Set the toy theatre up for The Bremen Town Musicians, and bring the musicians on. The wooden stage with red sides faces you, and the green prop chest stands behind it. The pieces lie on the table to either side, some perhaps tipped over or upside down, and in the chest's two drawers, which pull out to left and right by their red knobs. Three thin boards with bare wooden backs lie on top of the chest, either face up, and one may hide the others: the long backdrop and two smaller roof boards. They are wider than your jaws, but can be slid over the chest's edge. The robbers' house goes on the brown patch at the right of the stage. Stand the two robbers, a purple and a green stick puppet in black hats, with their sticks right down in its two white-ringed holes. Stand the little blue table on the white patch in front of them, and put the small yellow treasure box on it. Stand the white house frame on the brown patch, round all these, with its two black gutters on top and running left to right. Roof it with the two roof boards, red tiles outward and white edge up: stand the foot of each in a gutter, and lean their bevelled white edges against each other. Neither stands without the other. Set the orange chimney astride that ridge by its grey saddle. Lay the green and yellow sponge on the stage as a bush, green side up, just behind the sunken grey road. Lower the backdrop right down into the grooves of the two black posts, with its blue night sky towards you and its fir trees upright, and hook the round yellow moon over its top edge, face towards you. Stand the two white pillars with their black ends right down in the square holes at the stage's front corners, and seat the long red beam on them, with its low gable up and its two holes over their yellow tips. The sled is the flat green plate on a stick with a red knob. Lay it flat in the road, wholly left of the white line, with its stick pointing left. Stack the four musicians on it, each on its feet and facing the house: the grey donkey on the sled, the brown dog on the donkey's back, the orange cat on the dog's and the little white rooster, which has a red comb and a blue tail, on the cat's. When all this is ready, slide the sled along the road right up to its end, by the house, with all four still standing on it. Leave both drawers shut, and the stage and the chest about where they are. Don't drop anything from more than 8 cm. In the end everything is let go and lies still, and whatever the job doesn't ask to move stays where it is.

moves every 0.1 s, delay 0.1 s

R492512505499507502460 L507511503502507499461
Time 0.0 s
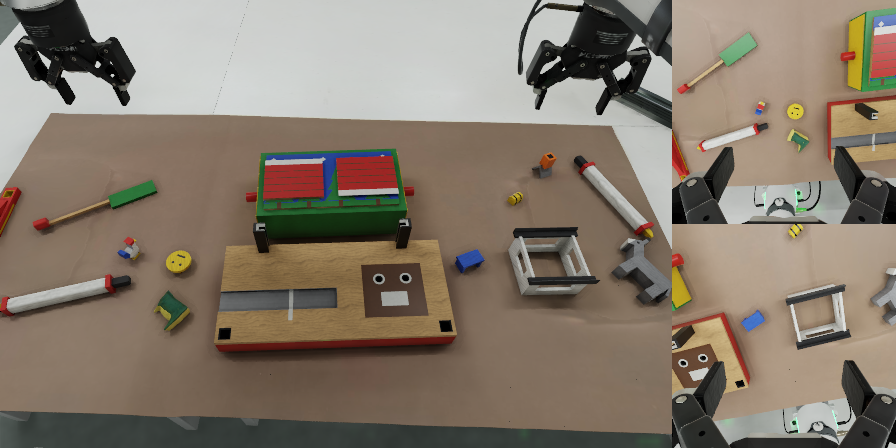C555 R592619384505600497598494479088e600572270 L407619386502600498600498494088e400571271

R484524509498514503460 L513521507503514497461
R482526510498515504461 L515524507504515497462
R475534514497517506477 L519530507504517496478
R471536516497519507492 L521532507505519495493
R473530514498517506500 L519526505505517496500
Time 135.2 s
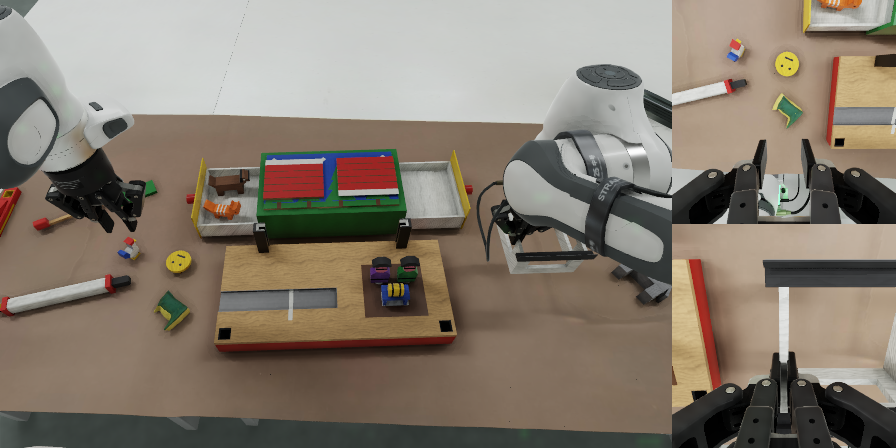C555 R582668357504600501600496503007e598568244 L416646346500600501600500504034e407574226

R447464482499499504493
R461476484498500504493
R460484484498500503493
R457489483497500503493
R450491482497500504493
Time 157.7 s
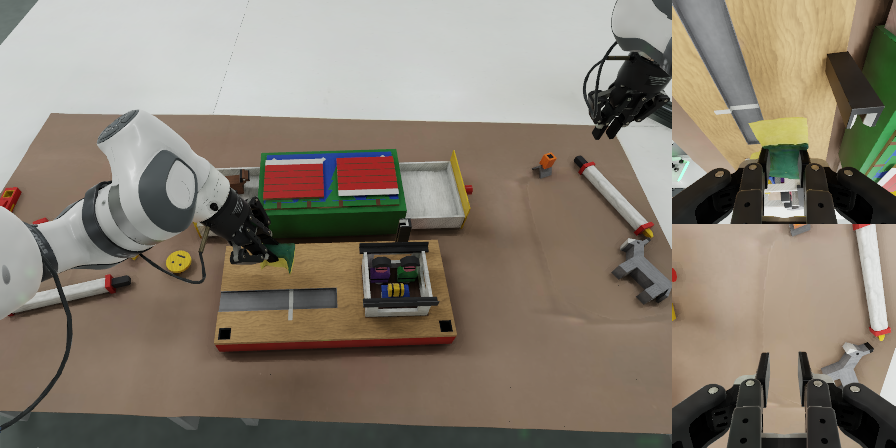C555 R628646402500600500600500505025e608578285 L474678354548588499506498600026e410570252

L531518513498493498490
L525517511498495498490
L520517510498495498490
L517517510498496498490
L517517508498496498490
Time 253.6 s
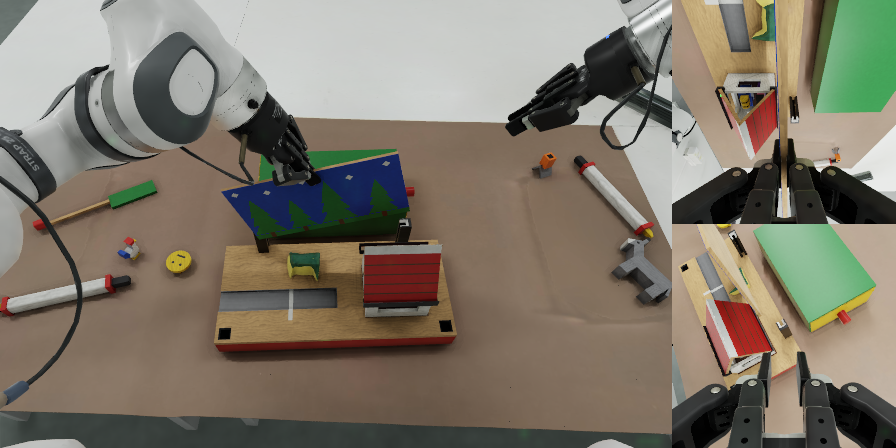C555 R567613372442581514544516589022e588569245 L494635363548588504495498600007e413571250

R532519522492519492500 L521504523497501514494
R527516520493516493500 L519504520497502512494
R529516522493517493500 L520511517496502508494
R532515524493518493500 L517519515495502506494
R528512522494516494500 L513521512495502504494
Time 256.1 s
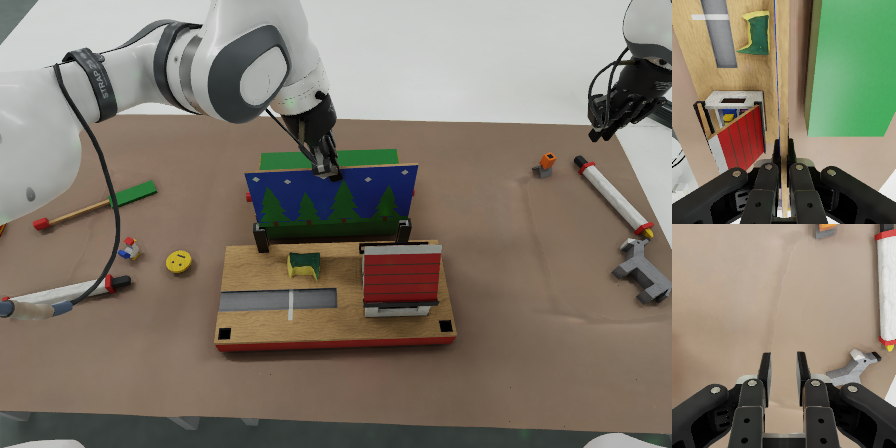C555 R624644399496600504599503516022e612575277 L502642371528596501496501600007e410573275

R505503510498507498500 L498500498
R505503509498507498500 L498500499
R505502508498507498500 L498501499
R505502508497507498500 L499502499
R505501508498506499500 L499503499
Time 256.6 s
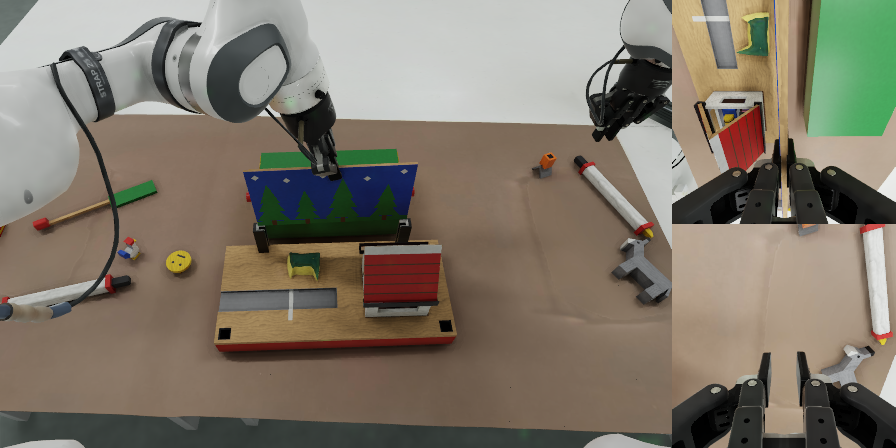C555 R627646401499600502600501510022e614577281 L501641371527596501496500600007e410573274

R502501507498505499500 L500503499
R500500506499504500500
R498499505499503500500
R497498504499503499500
R497497503499503499500
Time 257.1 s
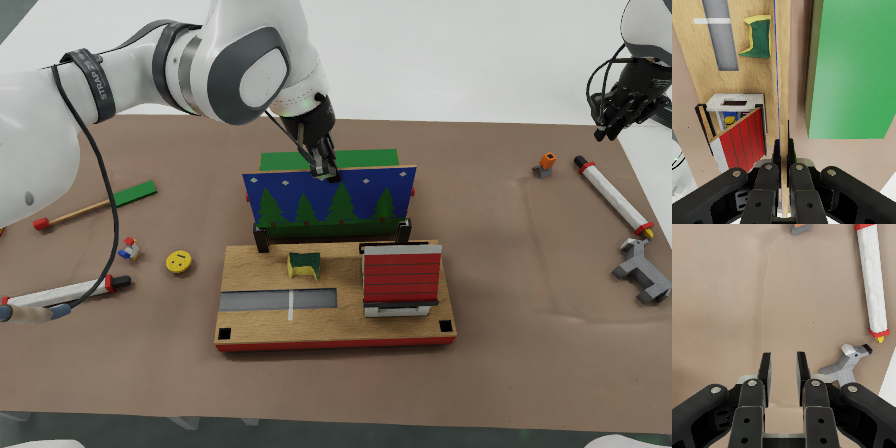C555 R629647402500600500600500507022e615578283 L501642370527596501496500600007e410573274

R497497503
R498498503
R499499502
hold
hold
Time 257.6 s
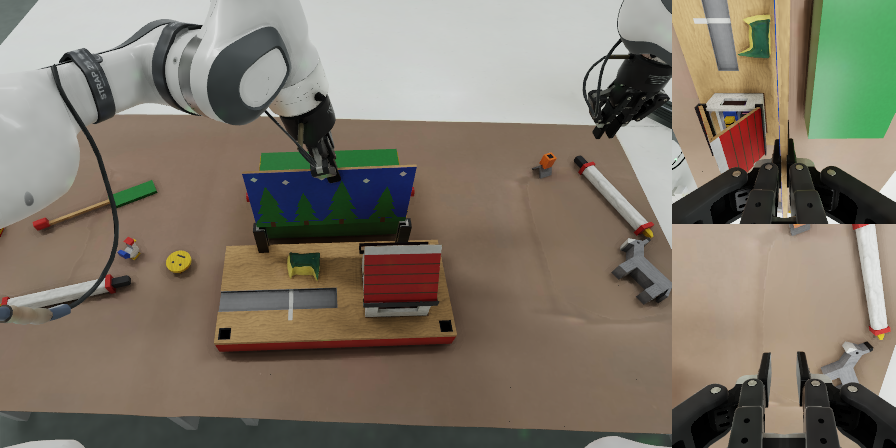C555 R628646403500600500600500505022e615578284 L501642370527596501496500600007e410573273

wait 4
L501501500499501501494
L502502500499501503494
L502503501499501504494
L503504501499501506494
L503504501498501505494
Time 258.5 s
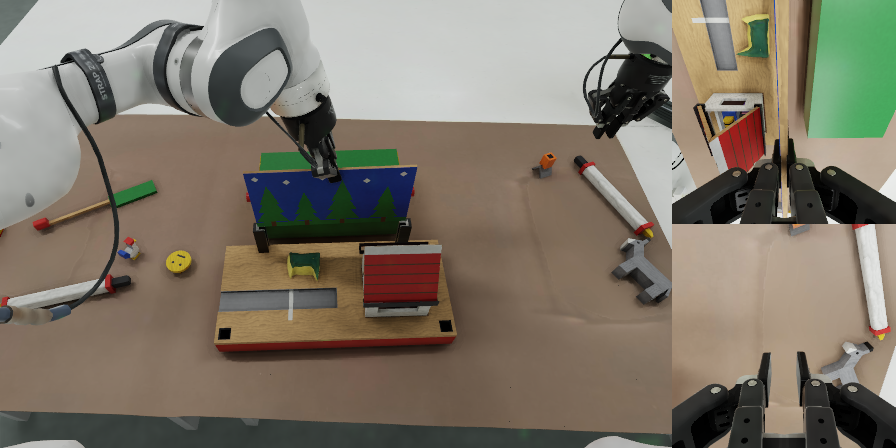C555 R628646403500600500600500504022e615579284 L501642370526597502496499600007e410573273

L503503502498501503494
L504501503497501502494
L502501505497500502494
L502501505497500502494
L504501505
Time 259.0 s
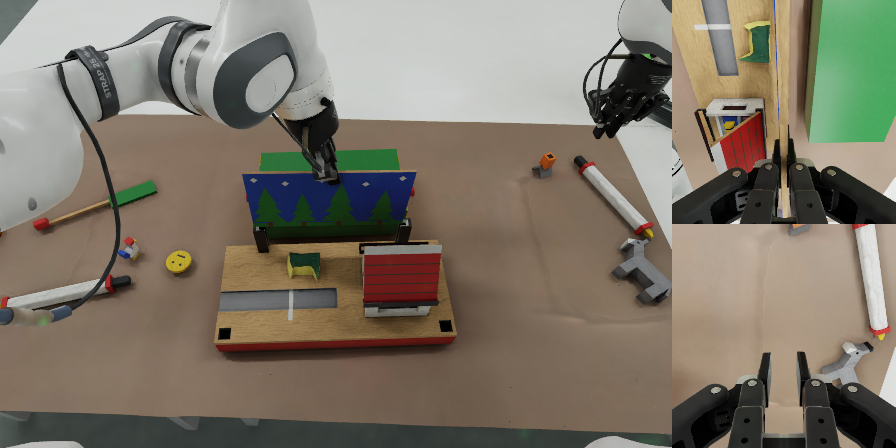C555 R628646403500600500600500504022e615579284 L501643369522597502496499600007e411573274

L505501504
L504502502
L502502501
hold
L499499498
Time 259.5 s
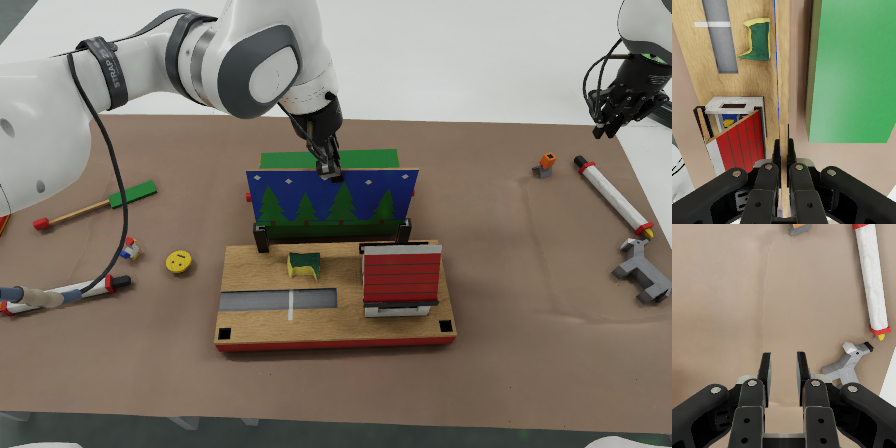C555 R628646403500600500600500504022e615579284 L502644371523597499496502600007e410575279

L499498497
L498498498
L497499498
L496499499
L496499499
L496499499
L496500499
L495502499
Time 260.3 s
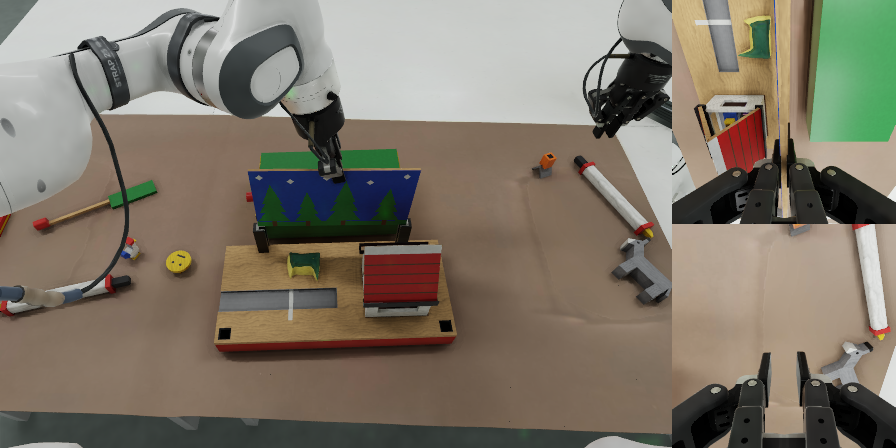C555 R628646403500600500600500505022e615579284 L503643371523597499497502600007e410575279

L495504499
L495506499
L496506499
L497505499
L498504500
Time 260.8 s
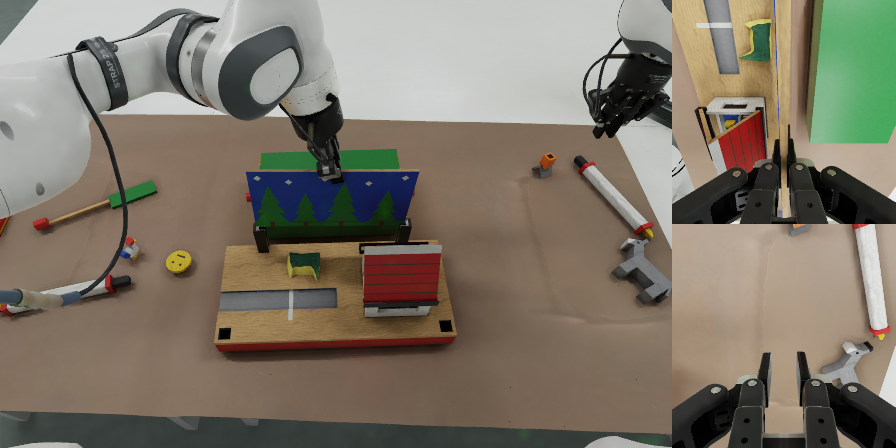C555 R628646403500600500600500505022e615579284 L502643370522598500496501600007e410574278

L498504500
L498503500
L499503500
L500502500
hold
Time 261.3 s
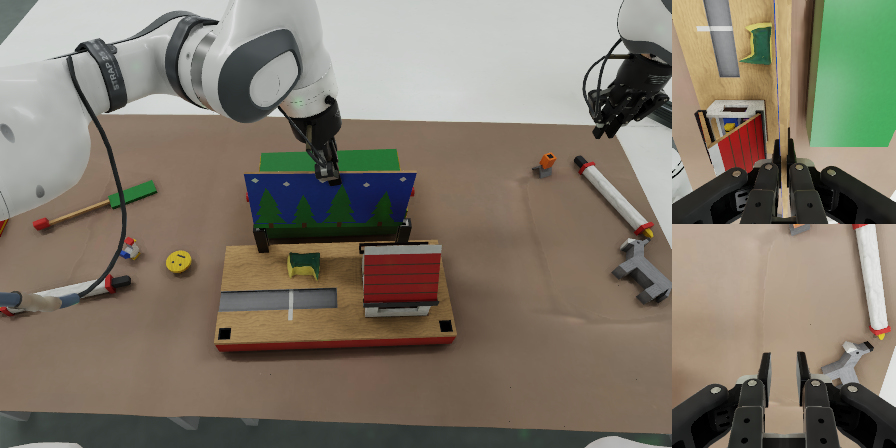C555 R628646403500600500600500505022e615579284 L501645370521598500496501600007e410574278

L502499501
L502498501
L502498501
L501498500
hold
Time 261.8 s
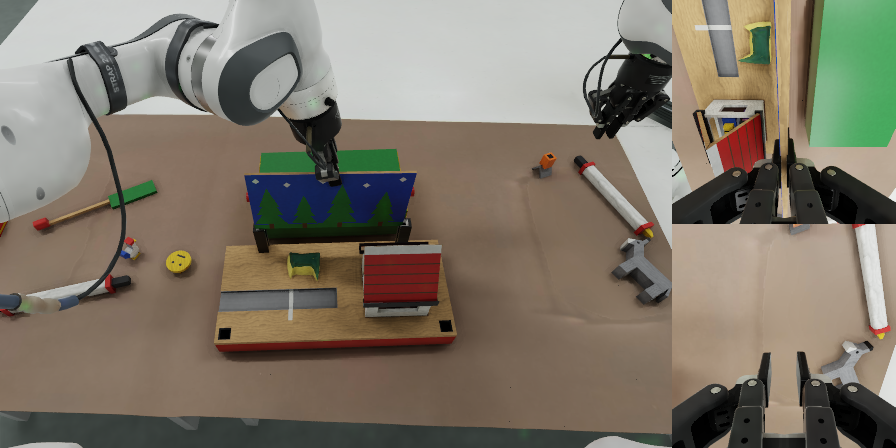C555 R628646402501600499600499504022e615578284 L502645370522598500496501600007e410574277

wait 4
L503501500
L505502500
L507503500
L509505501500501501494
L508505501
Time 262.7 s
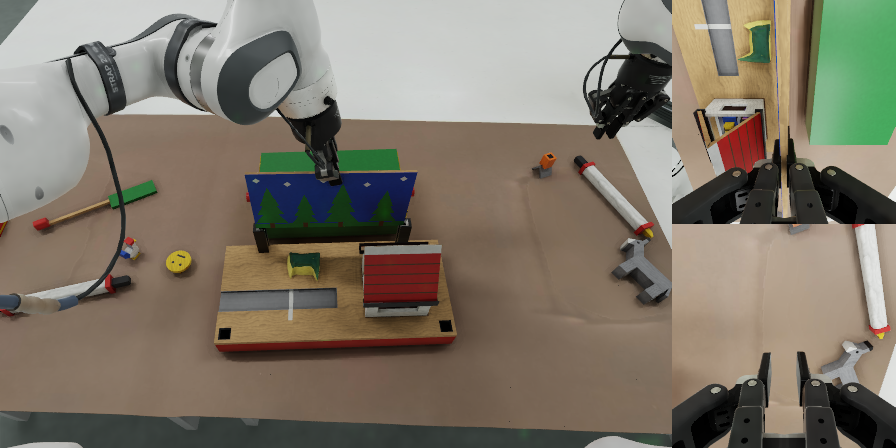C555 R628646402501600499600499504022e615578284 L502644370522598500496501600007e410574277

L507505502
L507505502
L506505502
L506505502
L506505502
L506505502
L506504502
L505503503
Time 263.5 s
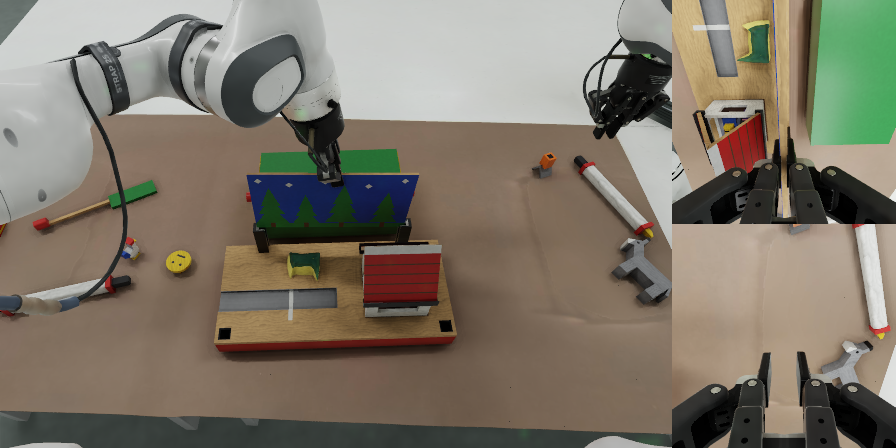C555 R628646402501600499600499504022e615578284 L503645370521598501497500600007e410574278

L504500503
L502498503
L501497502
L500497500
L500497499
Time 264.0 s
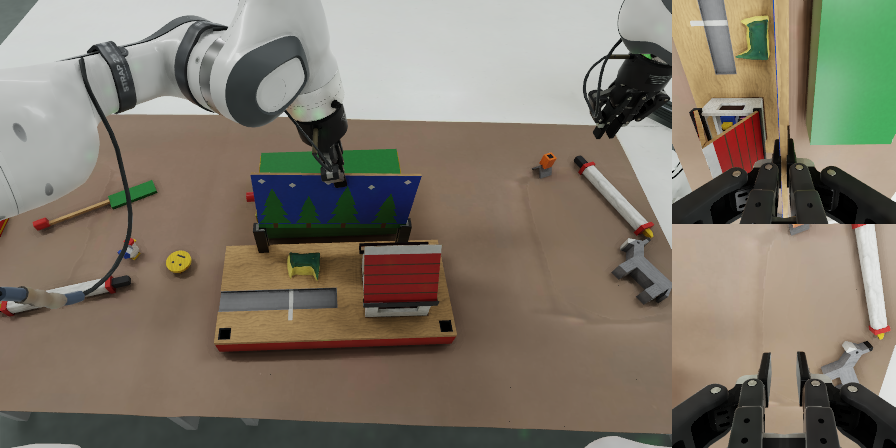C555 R628646402501600500600499504022e615578284 L504646371522598500497501600007e410575280

L499498499
L499498499
L498499499
L498499499
L498500499
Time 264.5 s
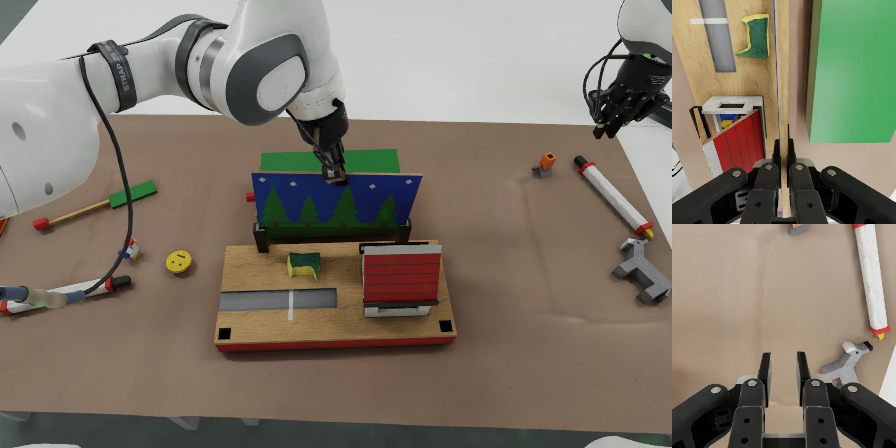C555 R628646402501600500600499505022e615578284 L504646371522598500497501600007e410575280

L498500499
L498501499
L498501499
L498503499500500499494
L498504499
L497506499500500497494
L497508499500500496494
L497508499500500496494
L497507499501500497494
L498505499501501497494
L498503499501501497494
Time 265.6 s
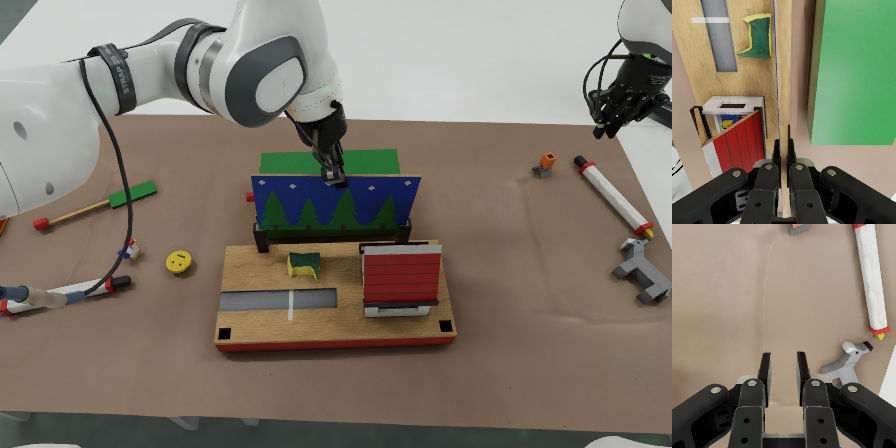C555 R628646402501600500600499505022e615578284 L504647371523597499496502600007e410575280

L498503499501501497494
L498503499501501497494
L498503499
L498502498
L499500497
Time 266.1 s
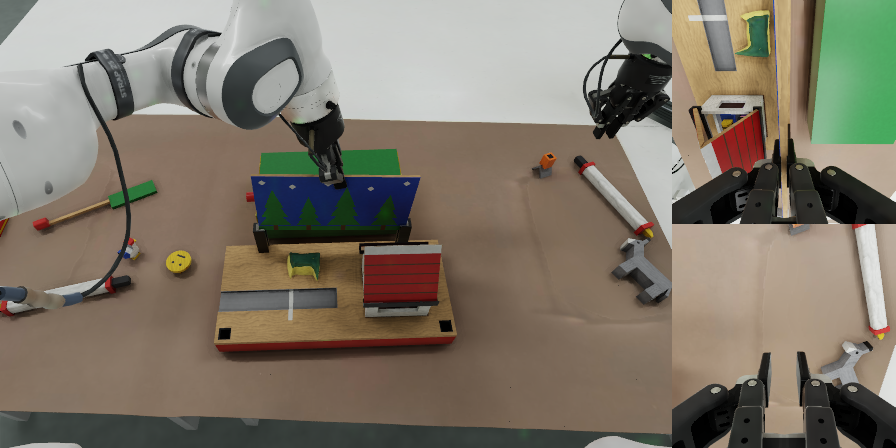C555 R628646402501600500600499505022e615578284 L504648371525597498497502600007e410575280

L499498497
L499497498
L499497499
hold
hold
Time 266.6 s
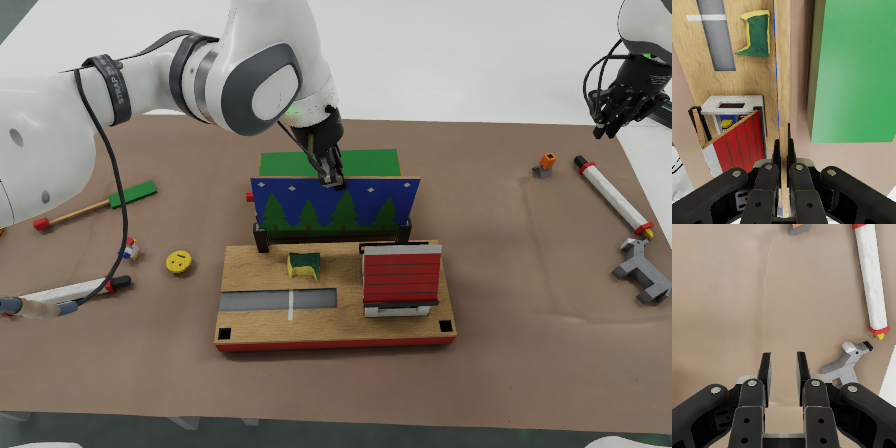C555 R628646402501600500600499505022e615578284 L504647370525597500497500600007e410574277

hold
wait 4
L500508500
L499515500500500499494
L498522501
L498527501500500498494
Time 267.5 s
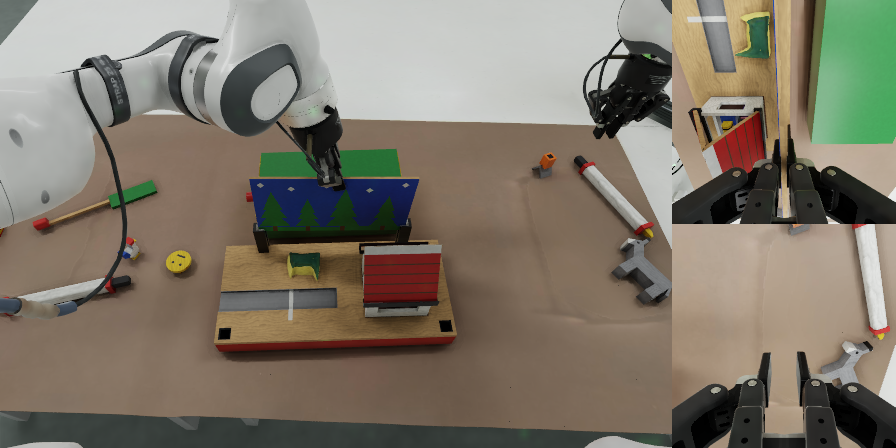C555 R628646402501600500600499505022e615578284 L503648370525597500497501600007e410574277

L498530501500500497494
L499528502500500497494
L500521502501499497494
L501518502
L502516502
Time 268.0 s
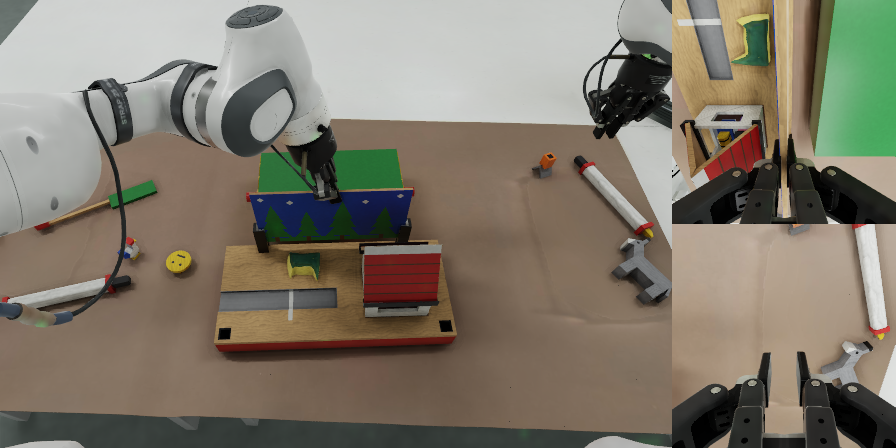C555 R628646402501600500600499505022e615578284 L502657370527596499497502600007e410574277

L502514502501500498494
L502514502
L502511503
L502512503
L502513503
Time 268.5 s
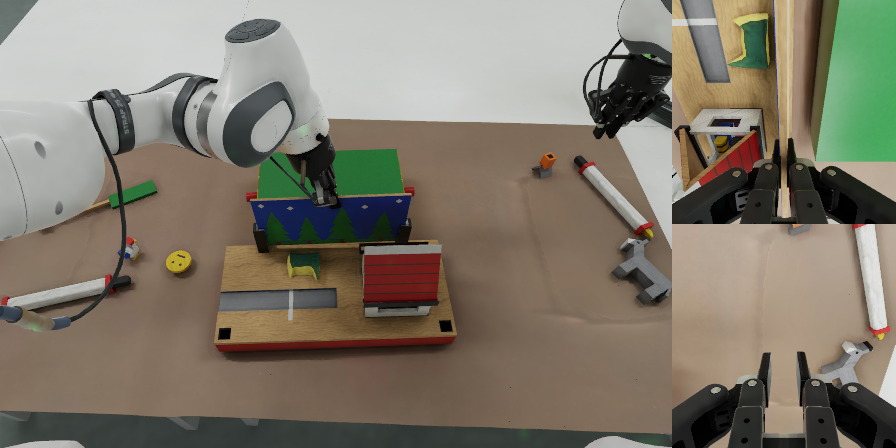C555 R628646402501600500600499505022e615578284 L501660370528596500497501600007e410574277

L502514503
L502512503
L502511503
L502511503
L502511503
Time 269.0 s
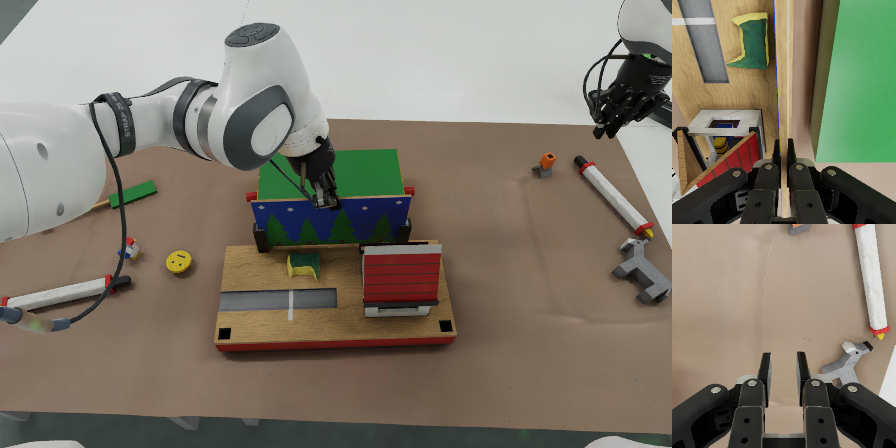C555 R628646402501600500600499505022e615578284 L502661370528596500497501600007e410574278

L502511503
L502509503
L501506502
L502502502
hold
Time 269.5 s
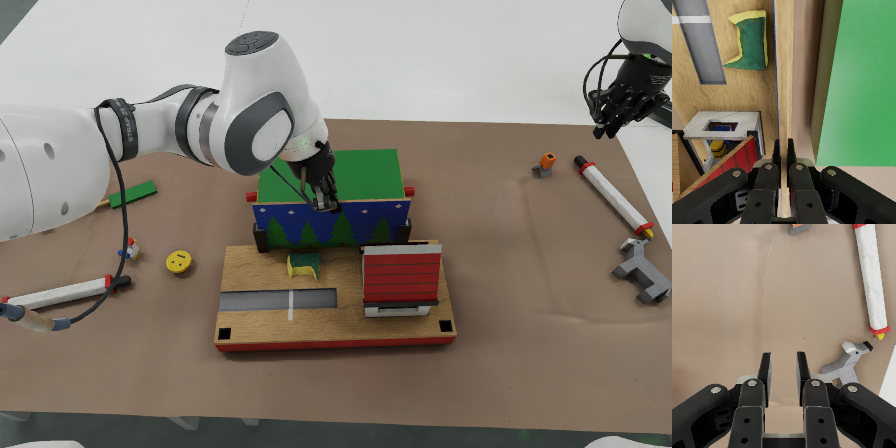C555 R628646402501600500600499505022e615578284 L502664370529596499497502600007e409574279

hold
hold
R500500500500500500526 L501499501501500500518
R500500500500500500526 L501499501501500500518
R500500500500500500525 L501499500501500500518
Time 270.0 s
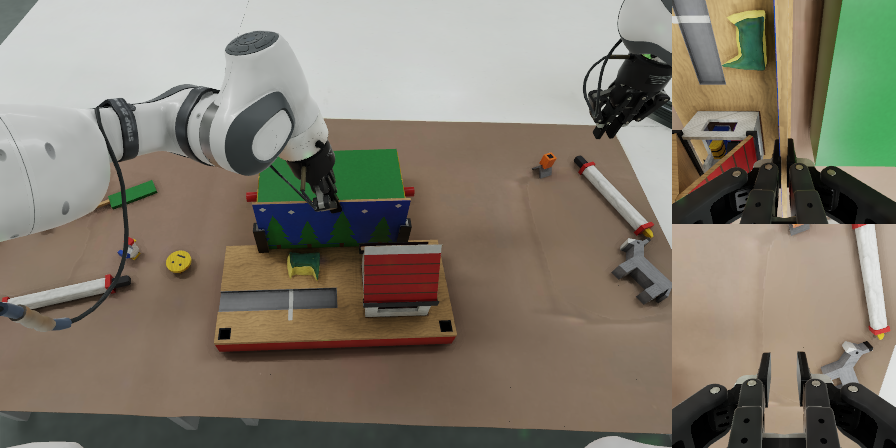C555 R628646402501600500600499505029e615578284 L502664370529596500497501600012e409575279

R500500500500500500512 L501499500500500500507
hold
hold
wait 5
R500509508502508499500 L498493499
R500517515504516499500 L495487499
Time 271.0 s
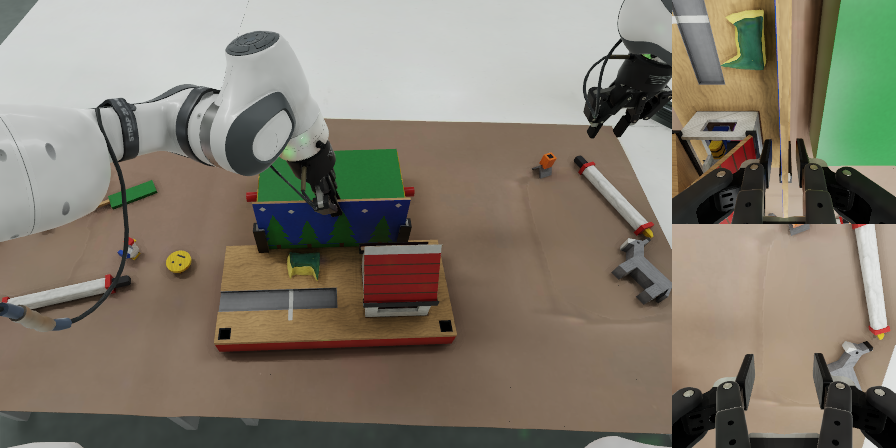C555 R628646403501600500600499504048e615579284 L502664370529596500497501600025e409574279

R500525520504523498500 L491472498
R500529522504525497500 L486460497
R501524519503521497500 L484460496
R501523520503521495500 L481454494
R501523521503522495500 L480451492
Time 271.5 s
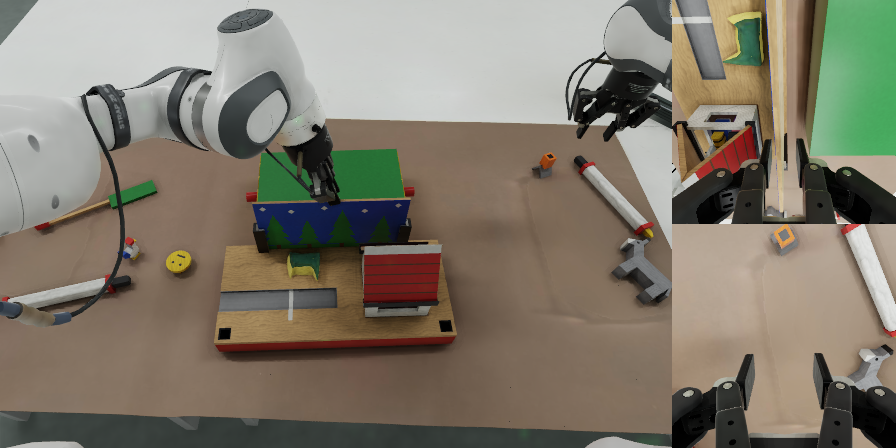C555 R627653408501600505598500481048e616580286 L501656372530595500497501600025e409574277

R502519518502519495500 L482458491
R502519518502518495500 L471471490499504501500
R503519518503518495500 L461484488500507503500
R503519520503519495500 L451493487500510504500
R502514516502515495500 L459497488500507503500
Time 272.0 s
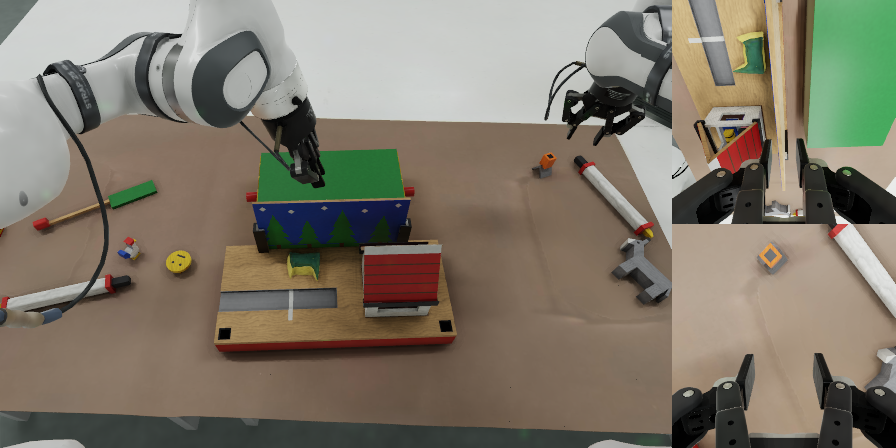C555 R627660414505600508592499460048e617582290 L493645372528596500501500600025e410572271

R502515516502515495500 L457498486500508503500
R502515518503516495500 L455499484501509504500
R502517521503518495500 L450499482501511505500
R502514518502514496500 L460498483501508504500
R502515519502515496500 L458497482501508504500
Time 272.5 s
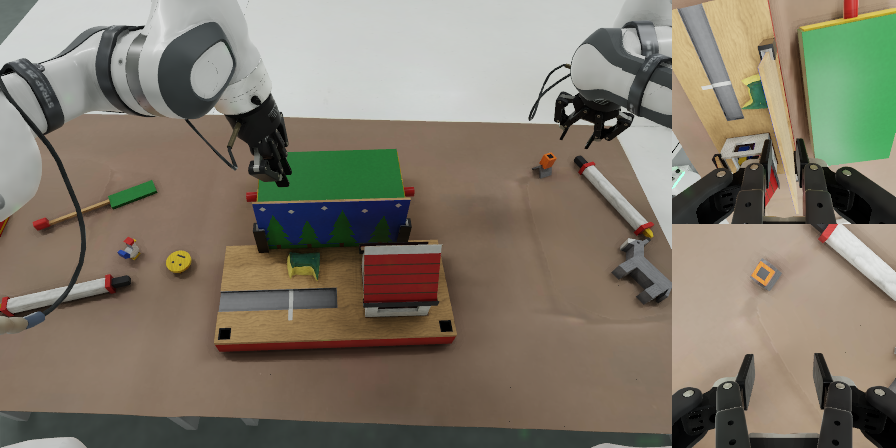C555 R627666418509599509583498444048e617584293 L478646372523597498514499599025e410571266

R503514521503516495500 L456498482501508504500
R503515524504519495500 L450498482501510504500
R502512521503514495500 L460498483500507503500
R502514522503515495500 L459498483501508503500
R502514523503516495500 L457498482501509504500
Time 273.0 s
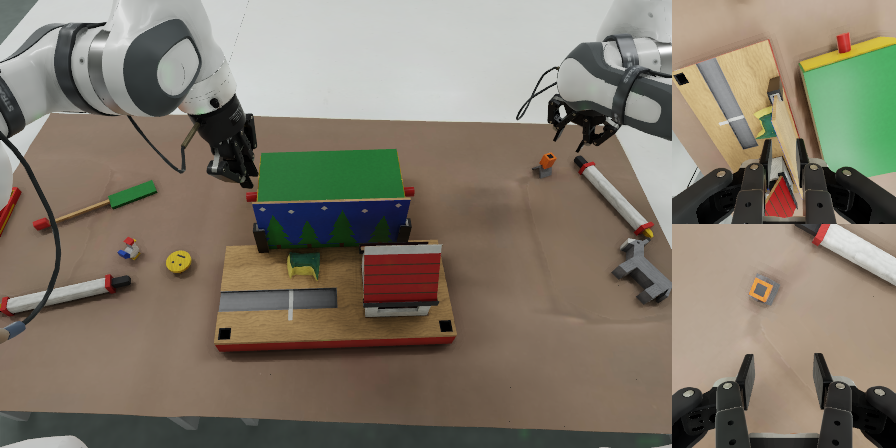C555 R627671421513599510572498431048e616587296 L463646371517598498525498597025e410571261

R503516525504519495500 L451499482501511505500
R502513522503514496500 L460499483501508504500
R502514522503515495500 L457499483501508505500
R503515523503516495500 L454499483501509506500
R503517525504518495500 L448499482501511507500
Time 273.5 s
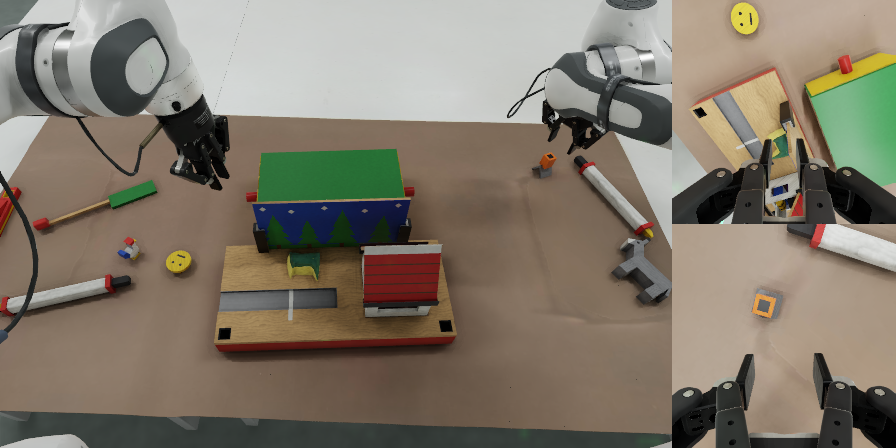C555 R627676426516598510559499419048e616590301 L450646370514599497536497593025e410570256

R502513523503514495500 L457499483501509506500
R504520523503513495500 L456499483501509505500
R506526523503513495500 L454499482502510506500
R508531523503513495500 L451499482502510506500
R507527521503511495500 L459498482501508506500
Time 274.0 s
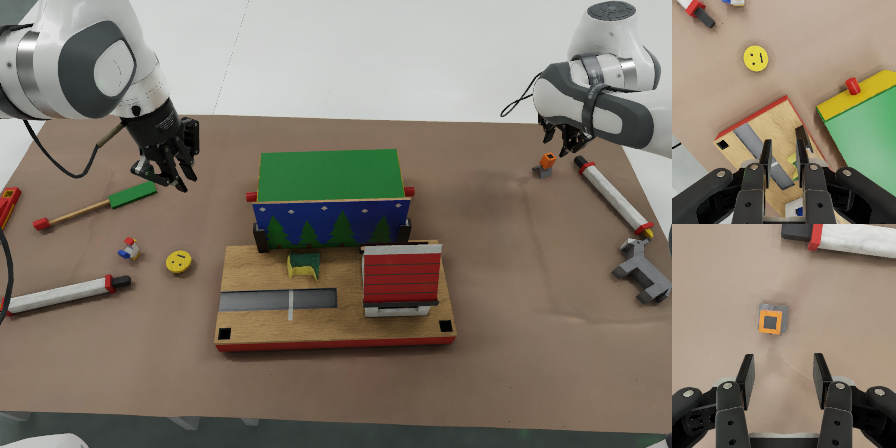C555 R628683430519598510545500411048e615595306 L435647370508600498548498588025e409570253

R505517517502507495500 L463498483501507505500
R503507514502505496500 L468498483501507505500
R503500511502503496500 L471498484501506504500
R503497510502503496500 L473498484501505504500
R502497509502503496500 L476498485501504504500
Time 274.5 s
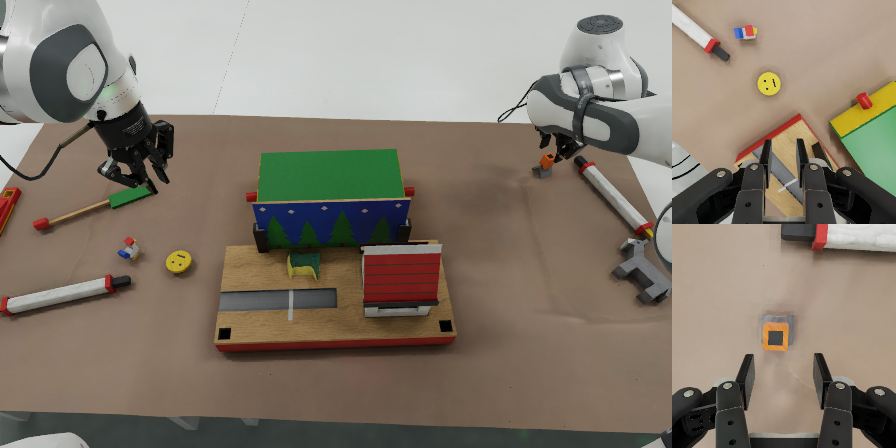C555 R629689433520597509540500408048e615599309 L424647369504600499556499583025e409570250

R502498508501503496500 L479498486501504503500
R501499507501502496500 L482499487501503503500
R500501505 L483499487501503503500
R501502503 L483499488501503503500
R502502501 L483498488501503503500
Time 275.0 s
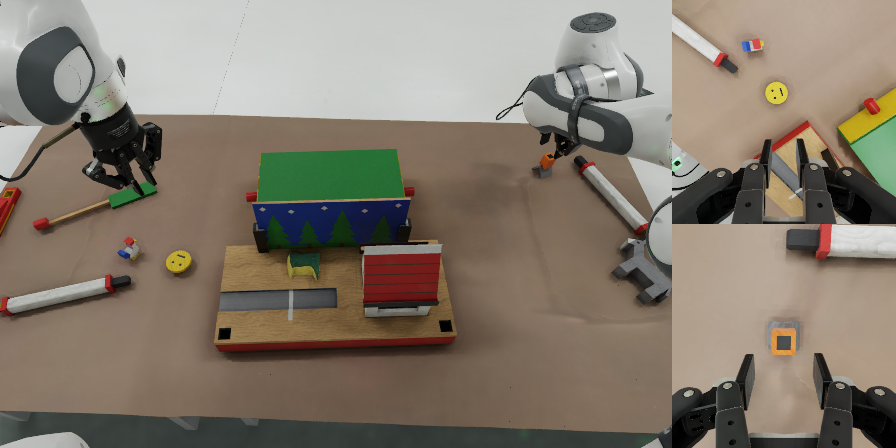C555 R629689435524596511538501408048e614600310 L419647368502600499559500581025e409570249

R502501499 L486498488501502502500
R502499498 L489498489
R500499498 L491498489
R500498498 L492498489
R499499498 L493498489
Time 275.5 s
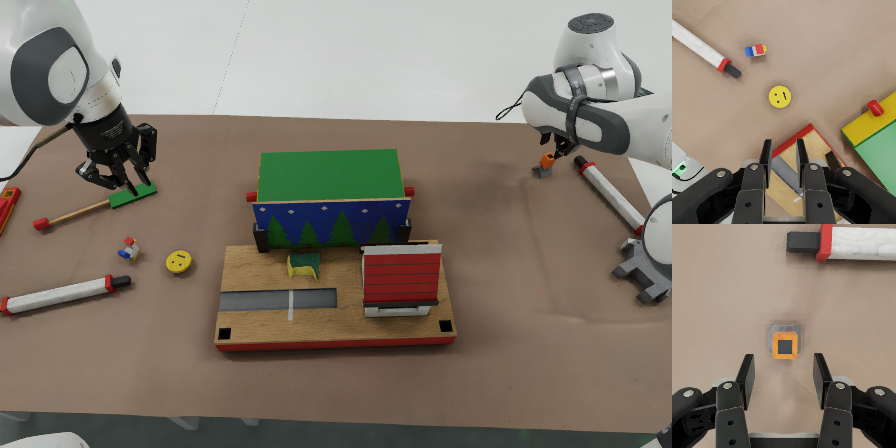C555 R630689435525596510538500407048e614601311 L417647368502600499561500580025e409570249

R499499498 L493498489
R499499498 L494498490
R499499498 L496498492
R499499498 L499499495
R499499498 L502500498
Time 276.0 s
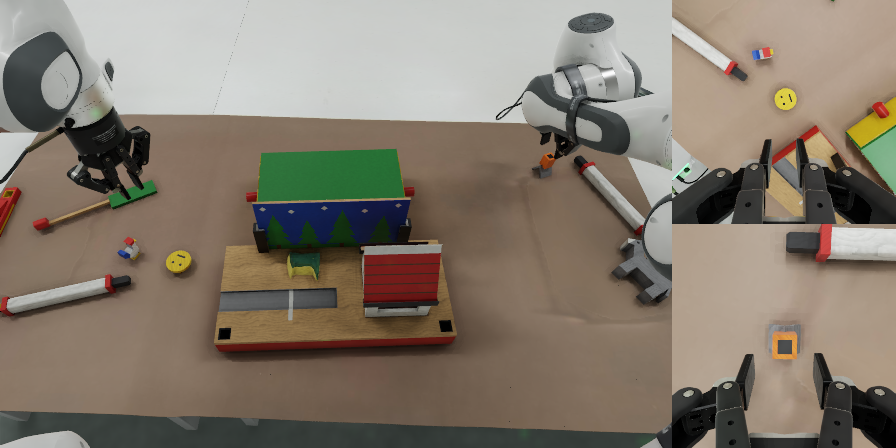C555 R630689435525596510538500407048e614601311 L414646365500600500561500579025e410570246

R499499498 L503501501
R499499498 L504501503
L503501503
L503501503
L503501503
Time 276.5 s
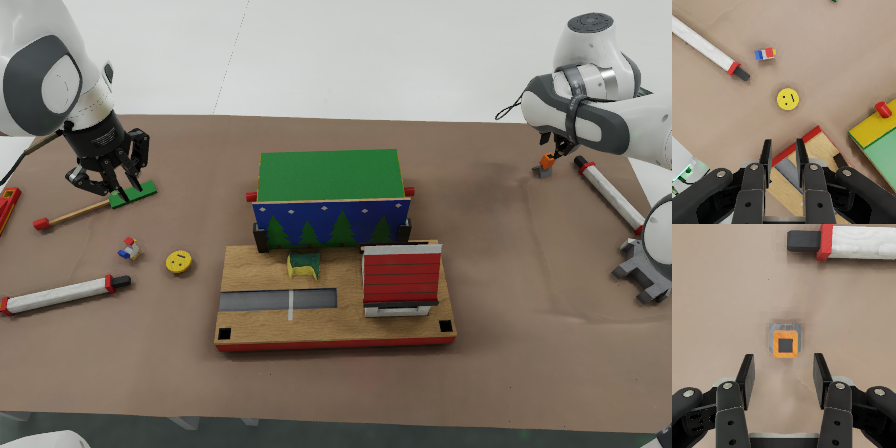C555 R630689435524596510538500407048e614601311 L414646364499600500561501579025e411571244

R501500498 L503500503
L502500503
L501500503
L501500503
L501500503
